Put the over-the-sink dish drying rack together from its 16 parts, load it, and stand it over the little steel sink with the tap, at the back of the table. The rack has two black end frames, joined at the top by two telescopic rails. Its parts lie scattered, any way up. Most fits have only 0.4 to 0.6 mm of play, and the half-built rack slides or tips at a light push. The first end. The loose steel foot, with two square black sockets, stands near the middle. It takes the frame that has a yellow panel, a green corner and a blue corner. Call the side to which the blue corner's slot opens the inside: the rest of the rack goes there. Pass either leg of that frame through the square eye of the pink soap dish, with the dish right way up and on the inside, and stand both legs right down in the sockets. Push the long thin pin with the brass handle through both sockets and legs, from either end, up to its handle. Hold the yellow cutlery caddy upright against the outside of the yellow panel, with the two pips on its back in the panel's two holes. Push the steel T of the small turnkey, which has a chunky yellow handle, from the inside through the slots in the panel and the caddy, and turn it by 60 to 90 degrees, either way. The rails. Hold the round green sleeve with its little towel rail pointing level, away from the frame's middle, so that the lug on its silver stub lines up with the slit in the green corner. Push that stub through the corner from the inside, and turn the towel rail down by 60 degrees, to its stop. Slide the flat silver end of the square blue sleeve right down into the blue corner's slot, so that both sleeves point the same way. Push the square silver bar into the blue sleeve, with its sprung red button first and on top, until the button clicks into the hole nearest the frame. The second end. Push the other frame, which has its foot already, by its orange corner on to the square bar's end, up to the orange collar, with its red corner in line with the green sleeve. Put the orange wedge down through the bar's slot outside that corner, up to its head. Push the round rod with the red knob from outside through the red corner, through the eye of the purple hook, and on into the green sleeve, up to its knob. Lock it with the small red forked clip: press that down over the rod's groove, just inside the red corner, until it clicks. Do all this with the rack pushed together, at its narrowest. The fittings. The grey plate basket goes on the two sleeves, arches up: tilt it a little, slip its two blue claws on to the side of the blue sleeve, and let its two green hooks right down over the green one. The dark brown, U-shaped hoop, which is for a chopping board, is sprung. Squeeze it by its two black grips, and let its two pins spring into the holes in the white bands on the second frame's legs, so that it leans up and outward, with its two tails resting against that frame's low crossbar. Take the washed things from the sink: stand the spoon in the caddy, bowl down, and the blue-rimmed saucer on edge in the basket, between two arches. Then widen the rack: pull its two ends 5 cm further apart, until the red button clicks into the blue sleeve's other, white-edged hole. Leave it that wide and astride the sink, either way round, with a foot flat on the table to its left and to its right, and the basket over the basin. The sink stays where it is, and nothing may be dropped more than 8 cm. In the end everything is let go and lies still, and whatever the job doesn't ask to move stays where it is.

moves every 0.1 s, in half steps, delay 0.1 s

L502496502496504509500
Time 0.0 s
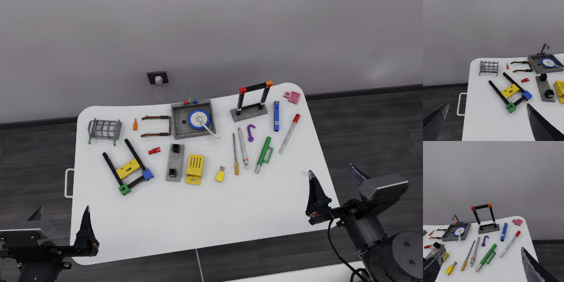C568 R559631288474518595595519523088 L428641270498534594600502501088

L506492501493508516500
L511478506486520533500
L517468511479528547500
L524464520474542561460
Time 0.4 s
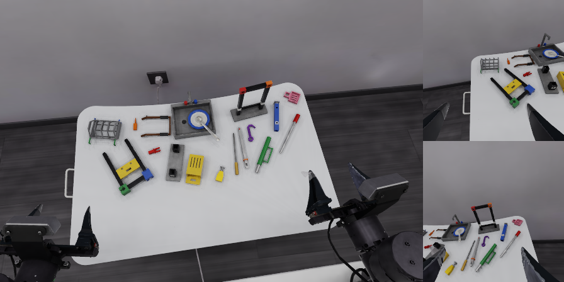C568 R559631288474518595595519523088 L430638271500543590598518491088

L527466523471550569460
L531474530472556571471
L534478536473560569490
L535486540475562566500
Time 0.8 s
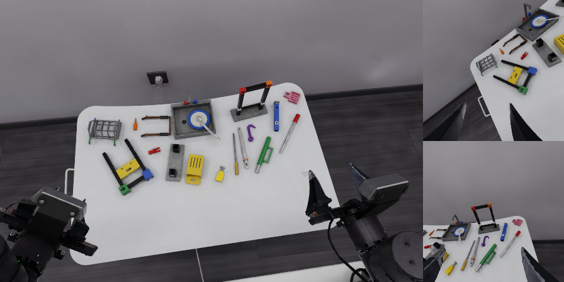C568 R559631288474518595595519523088 L435633277507561579574550455047

L535488544474566564500
L538498547476570562500
L541504549476572560500
L545514550477574556500
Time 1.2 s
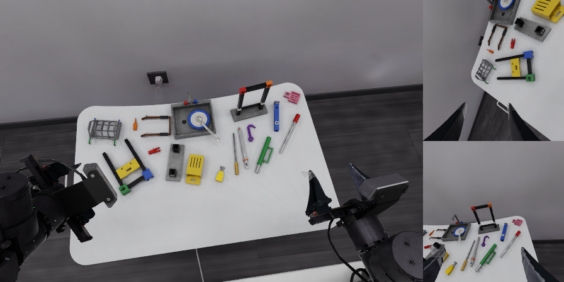C568 R559631288474518595595519523088 L443632287510577563525559424047

L547518550476576554500
L546530548477580550500
L548536547477582548500
L554546542476584544500
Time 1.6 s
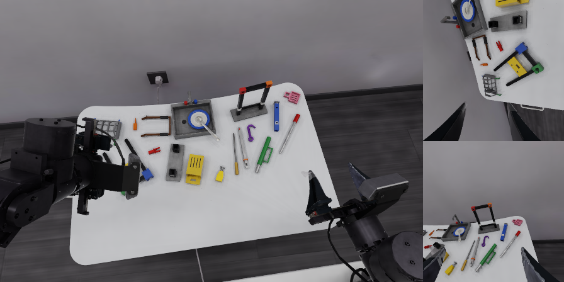C568 R559631288474518595595519523088 L451637298510589545469546417047

L557550539477586539500
L554562534477586535500
L555568530476586533500
L557576521473588530500
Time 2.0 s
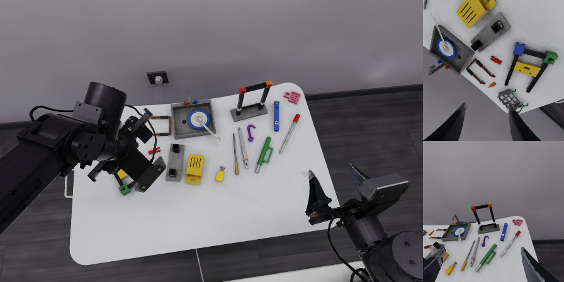C568 R559631288474518595595519523088 L462649306508596526422522441047

L556580515473590528500
L548586506474586524500
L545588499473582520500
L532582496478562513500
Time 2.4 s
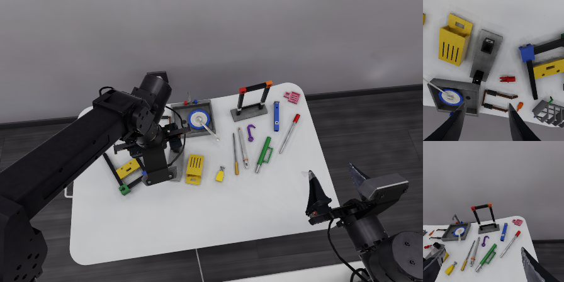C568 R559631288474518595595519523088 L472666310502600508401503488047

L521578492484546509500
L509554492491524504500
L505536495496512501500
L501514496
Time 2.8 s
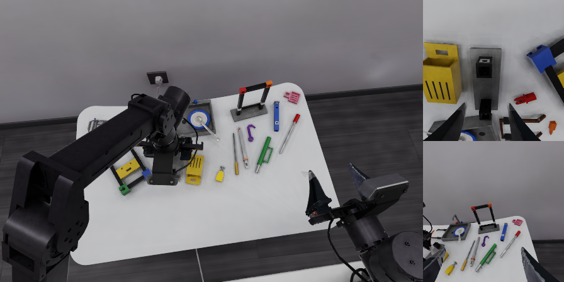C568 R559631288474518595595519523088 L475678310500600501400499507047

L499506494
L498500492
L499500494
L499500494
L499498494
L499498494
L499498496
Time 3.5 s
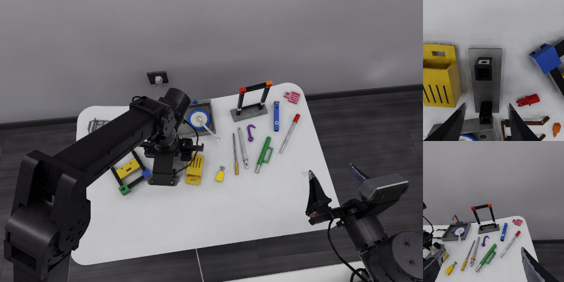C568 R559631288474518595595519523088 L475679309499600501400499508047

hold
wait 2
L502510498
L504522497
L505532497
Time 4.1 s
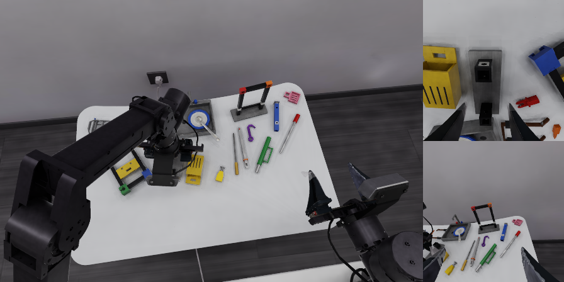C568 R559631288474518595595519523088 L475680309500600500400500508047

L505532497
L506522499
L504516499
L502516500
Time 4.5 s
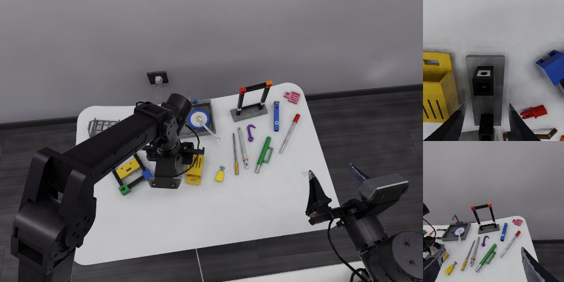C568 R559631288474518595595519523088 L476684309500600500400500508047

L502518498
L502520498
L502520500
L502514500
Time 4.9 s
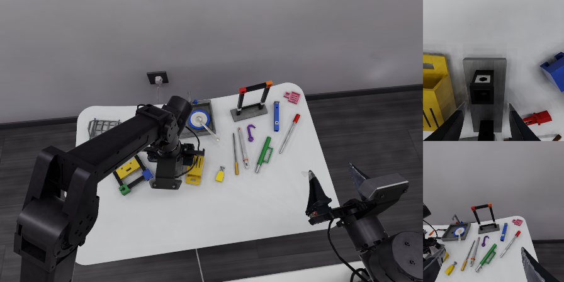C568 R559631288474518595595519523088 L476687309500600500400500508047

L502508498
L502504498
L500504498
hold
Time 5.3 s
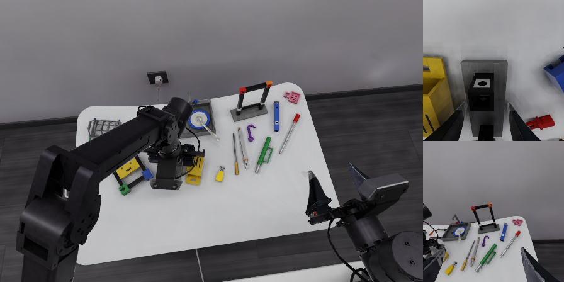C568 R559631288474518595595519523088 L476688309500600500400500508047

hold
hold
L502502500500500500460
L502500500500500500460
L500500500500500500461
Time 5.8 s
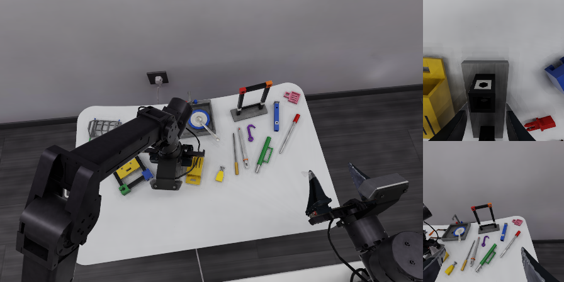C568 R559631288474518595595519523088 L476688309500600500400500508040

L500500500500500500461
L500500500500500500461
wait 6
L500486500
L500472500
L500448498
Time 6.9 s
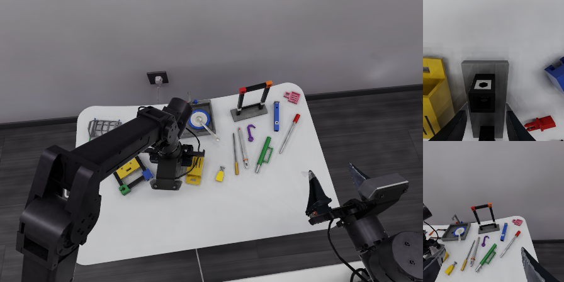C568 R559631288474518595595519523088 L476688308500600499400500508040

L502422500
L510416490504498499490
L513426473
L513456444500494500490
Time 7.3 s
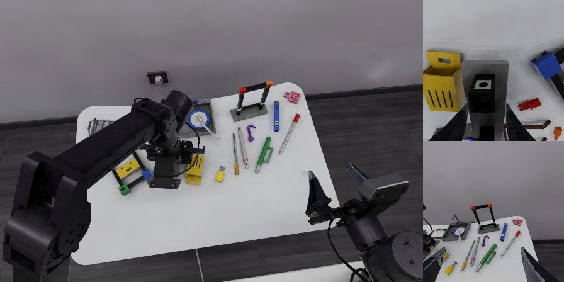C568 R559631288474518595595519523088 L477676305500600499400500508040

L512476430500492500490
L514484428502492500490
L510484461505494497490
L507494466505494497490
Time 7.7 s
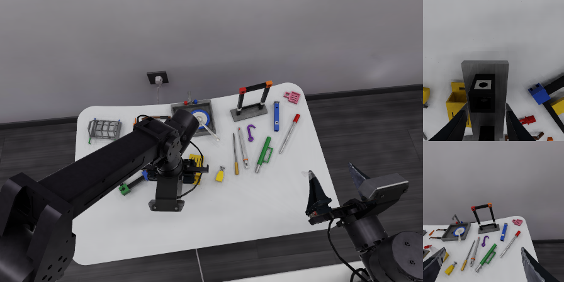C568 R559631288474518595595519523088 L479674291499600497400499505040

L503508456506492499490
L502512442504494499490
L506506458504496499490
L504506479505496497490
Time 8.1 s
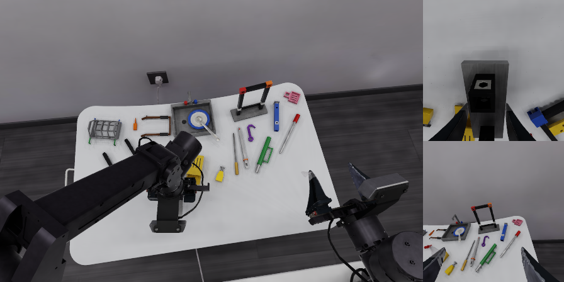C568 R559631288474518595595519523088 L479677280498600497400498502040

L501510485505494497490
L501512484505496497490
L502508487
L503504493
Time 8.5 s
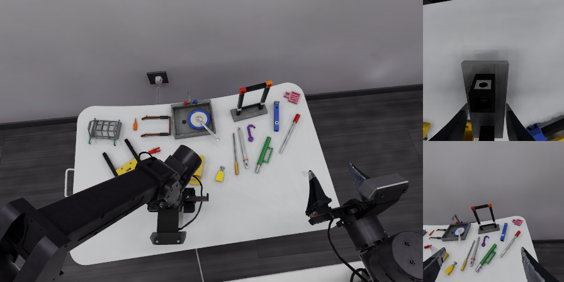C568 R559631288474518595595519523088 L478681276499600497400499500040

L504500497
L504500497
L502502498504498499490
L502504498
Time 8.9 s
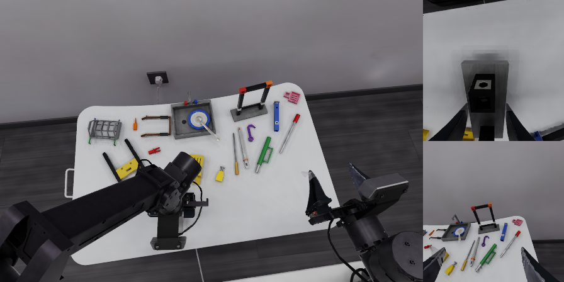C568 R559631288474518595595519523088 L478683274499600498400499499040

L500504498
hold
L501496506
L501494506
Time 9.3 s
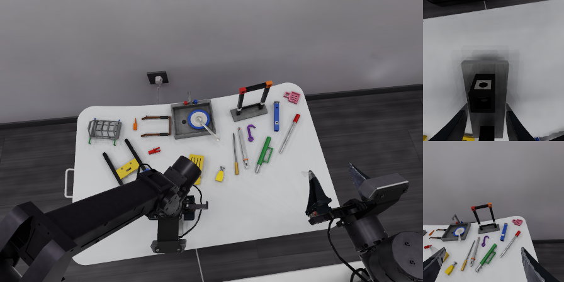C568 R559631288474518595595519523088 L478684273500600498400499499040

L501494506
L501494506
L501494506
L501494506
L501494504
L503496504
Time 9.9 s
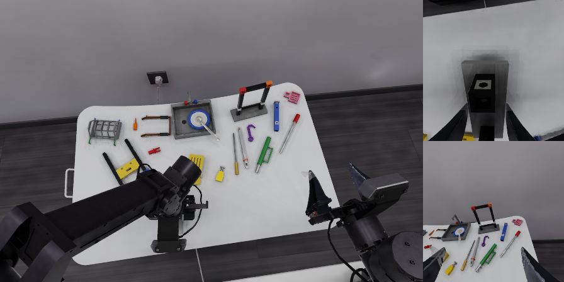C568 R559631288474518595595519523088 L478684274499600499400499499040

hold
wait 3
L498510500
L498518500
L498522500
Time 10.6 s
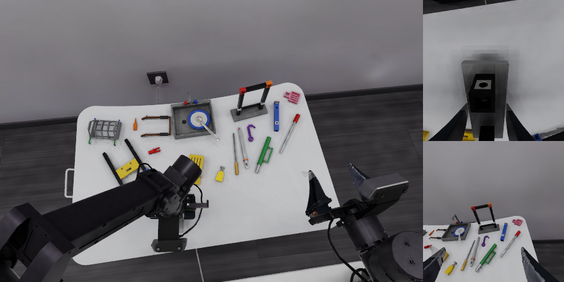C568 R559631288474518595595519523088 L479684275500600501400500499040

L497524496
L498518498
L498516498
L498512498
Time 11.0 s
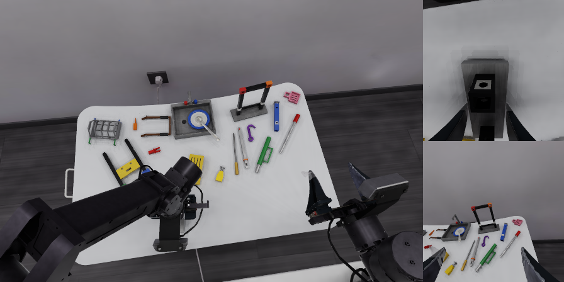C568 R559631288474518595595519523088 L479687275500600500400500499040

L495508497
L495506497
L495506497
L498506498498500500514
L497506496498500500509
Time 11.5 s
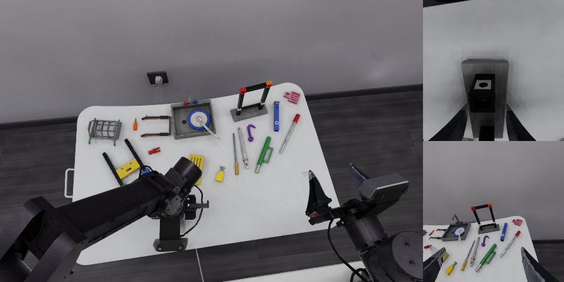C568 R559631288474518595595519523088 L478687274500600500400500499040

L498504498498500500507
L497504496
L499504496
L499502496
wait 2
L500486498
L500472498
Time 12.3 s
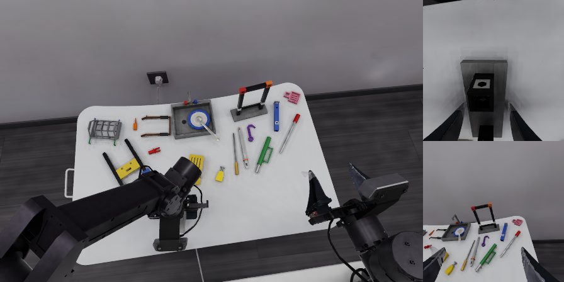C568 R559631288474518595595519523088 L478687274500600500400500498048

L502474500
L502486502
L502496500
L502496502
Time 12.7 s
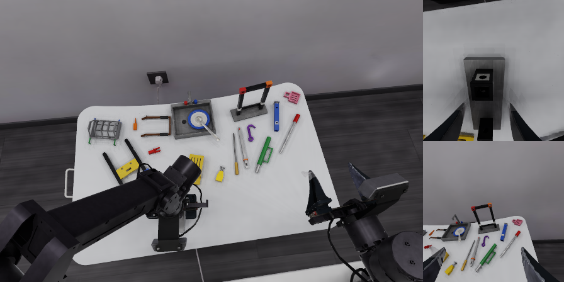C568 R559631288474518595595519523088 L478685274500600499400500498048

L502496502
L502496502
L502496502
L502496502
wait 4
L500478500
L500456500500496500500
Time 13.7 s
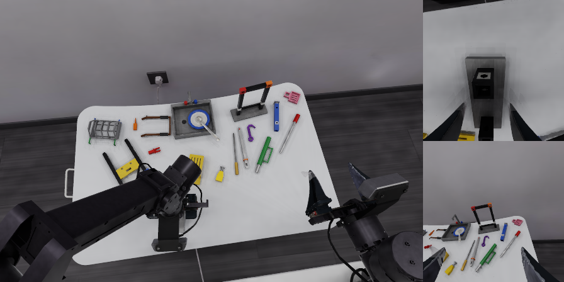C568 R559631288474518595595519523088 L478683274500600499400500498048

L496452503500480498500
L490464502497464496500
L484478503495440495500
L481484508494424493500
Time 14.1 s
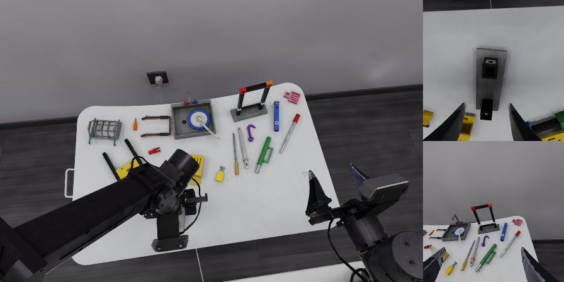C568 R559631288474518595595519523088 L477675275502600499402502480048

L482490512494414491479
L480496510494410491479
L479502508492410491488
L482504510492410491500
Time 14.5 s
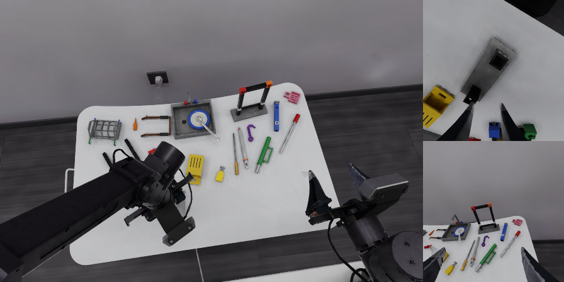C568 R559631288474518595595519523088 L473674277507600498426504433028

L484504511492408489500
L484504513492408489500
L484504513489406488500
L482504514487404488500
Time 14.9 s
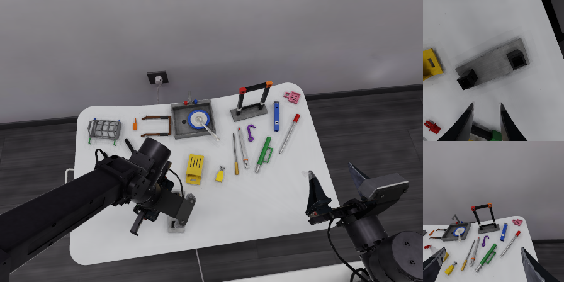C568 R559631288474518595595519523088 L470675279513599499473503404028

L482502512487404488500
L482502512487404488500
L484502513485404487500
L482502514485404487500
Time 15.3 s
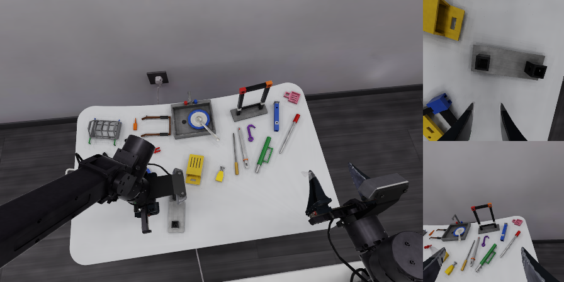C568 R559631288474518595595519523088 L466675280519598500530494405028

L482500514483404487500
L482500514483404485500
L482500514483404485500
L482500514481404486500
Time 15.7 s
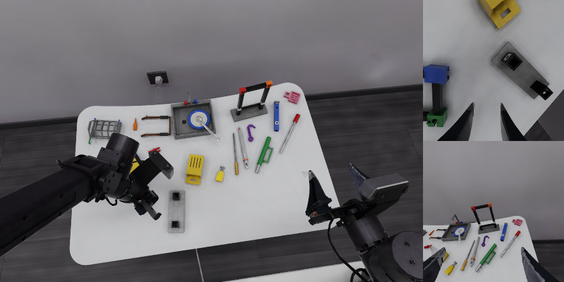C568 R559631288474518595595519523088 L463675282526597503577482439028

L482500514480406484500
L482500514478406484500
L480498514478406482500
L480498514478406482500
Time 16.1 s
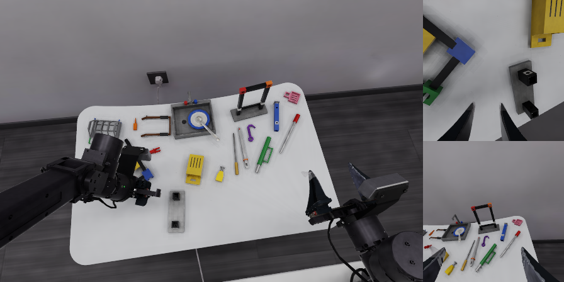C568 R559631288474518595595519523088 L459675284531595506595469493028

L480498512476406480500
L480498514476408480500
L478496515476408480500
L478496515473408479500
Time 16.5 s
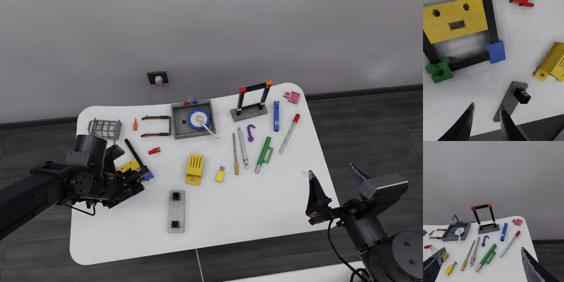C568 R559631288474518595595519523088 L455674286536593511579463550028

L478496513473408477500
L478498513473410477500
L476498513470410475500
L477498515470410475500
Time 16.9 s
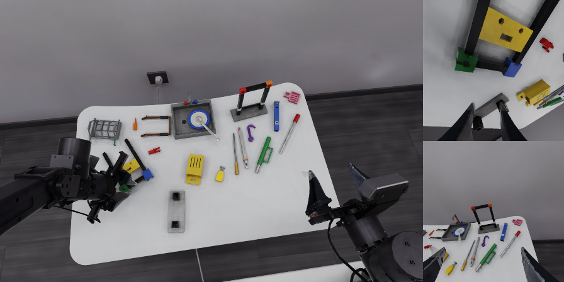C568 R559631288474518595595519523088 L451674287541590517534468588028

L476498513470410473500
L478500513470412471500
L480504514470416471500
L485508515472422473500
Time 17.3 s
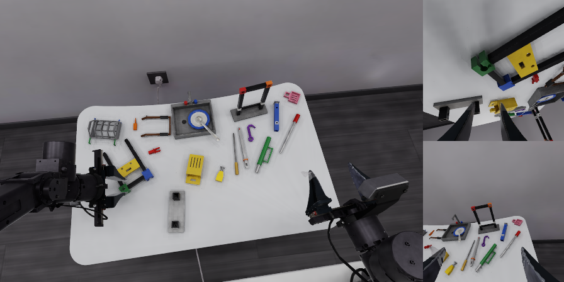C568 R559631288474518595595519523088 L446674289544587523479485597028

L491514514475436477500
L494520511478446480500
L502524510485464487500
L508524509492476491500
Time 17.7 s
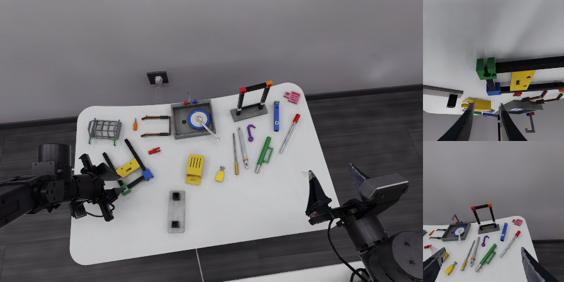C568 R559631288474518595595519523088 L445676291545585527448501585028

L506516507497488495500
L501508506500494498500
L500506502
L498506502
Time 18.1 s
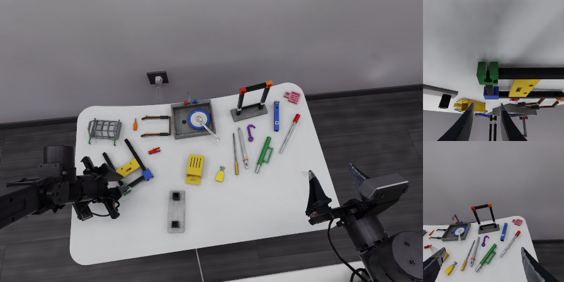C568 R559631288474518595595519523088 L446678291546584528444503583028

L498506500
L498506500
hold
hold
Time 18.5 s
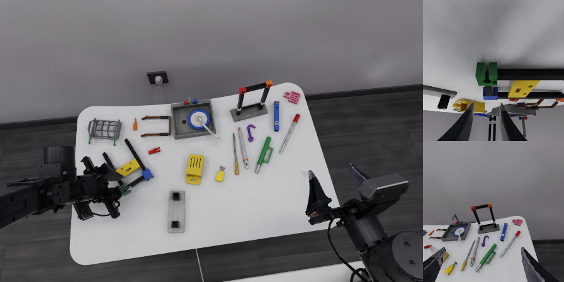C568 R559631288474518595595519523088 L446678292546584528444503583028

hold
hold
L505512503
L509522506
L512526510
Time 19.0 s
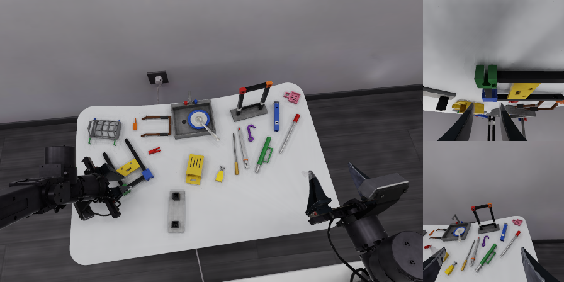C568 R559631288474518595595519523088 L447680292546584528443504582028

L512522510
L508514511
L506510511
L504512509
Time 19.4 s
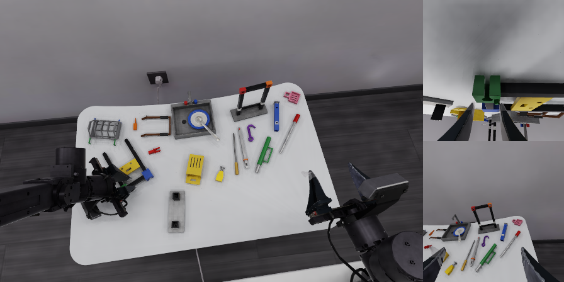C568 R559631288474518595595519523088 L449684293546584528443504582028

L506512507
L506512507
L506510509
L504508507
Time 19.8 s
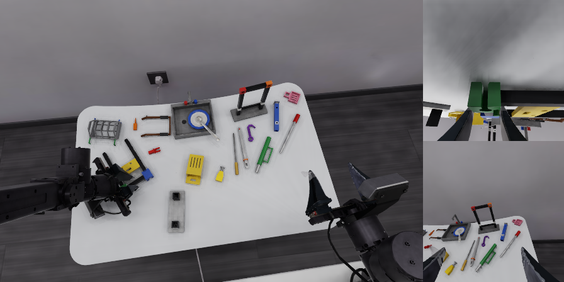C568 R559631288474518595595519523088 L450686294546584528443504582028

L501504506
L499500504
hold
hold
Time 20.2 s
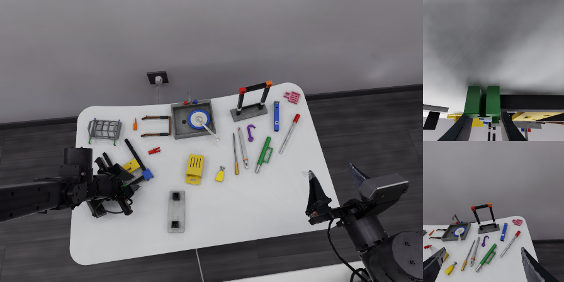C568 R559631288474518595595519523088 L451687294546584528443504582028

L498500502500498500472
L500500502500498500472
L500500502500500500484
L500500500500500500491
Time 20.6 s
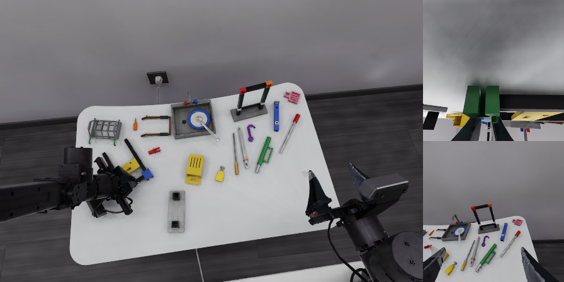C568 R559631288474518595595519523088 L451687294546584528443504582010

L500500500500500500491
L500500500500500500491
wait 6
R500484498 L500492500
R499468496 L500482500
R502432489 L500470500
R505408483 L500458502
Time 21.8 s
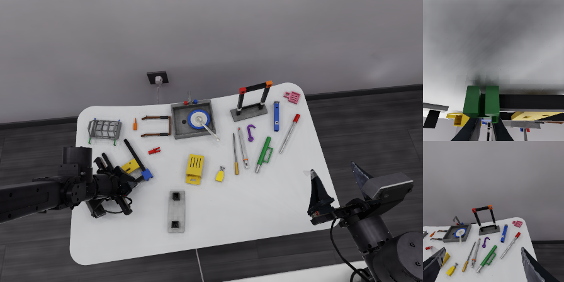C568 R559625288474517595595519523088 L450685294545585527442504582010

R511390473 L500464502
R514390469 L502472502
R516410470 L507478507505508503491
R519432472 L513478516510514508491
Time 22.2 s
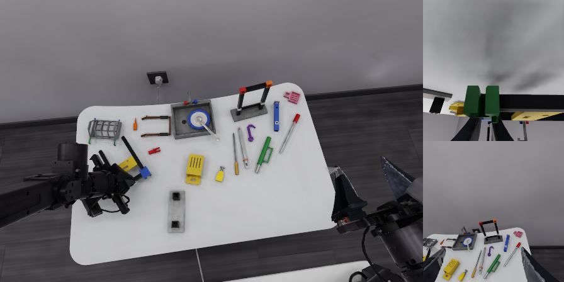C568 R561603282473515595595519524088 L451680294545585527443504582010

R514460481495502497500 L526470529520528518491
R509474486 L538462537526540525491
R505492495 L554456546535554534491
R504498497 L561456549539562539491
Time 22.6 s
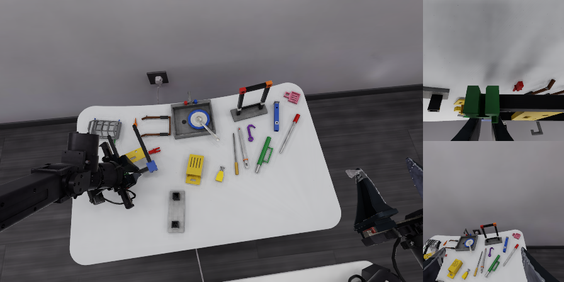C568 R563596279474517595595519523088 L458675300539587530464485592010

L571462547541566543491
L575466546543566542491
L581476538544566544491
L585478538544566546491
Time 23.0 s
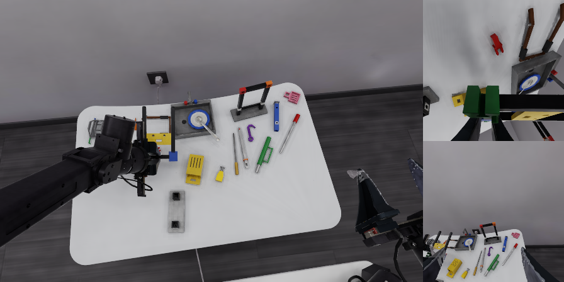C568 R563596279474517595596518523088 L472669308531588537511458590010

L594478538548566545491
L599478537550564543491
L606480529550562545491
L613480522550562545491
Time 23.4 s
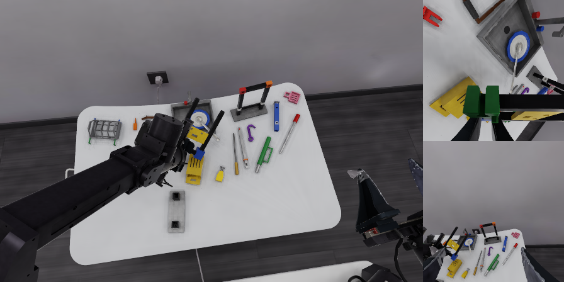C568 R563596279474517595596519522088 L491668312525584548558447562010

L621482512552560544491
L624484505552560544491
L629482492554558546491
L633478481556556546491
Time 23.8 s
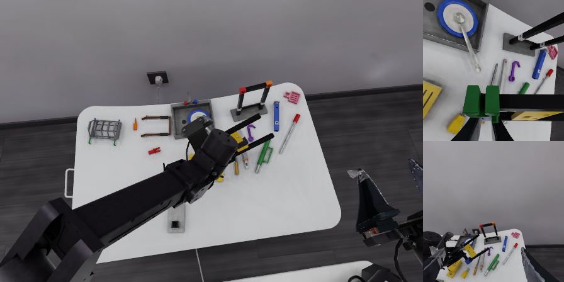C568 R563596279474517595596519522088 L515668311525575561589457517010

L636476464558552545491
L634474454558550545491
L618476449553542540491
L604476448550536535491
